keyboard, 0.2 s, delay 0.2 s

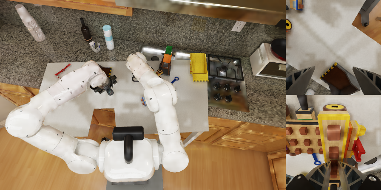R 94 932 674, 38 87 32, -64 -1 77, 13. L -191 860 530, 4 94 33, -81 22 -54, 66. Camera 1085, 2 88 48, 100 -2 0

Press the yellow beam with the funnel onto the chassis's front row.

R> f4 x13
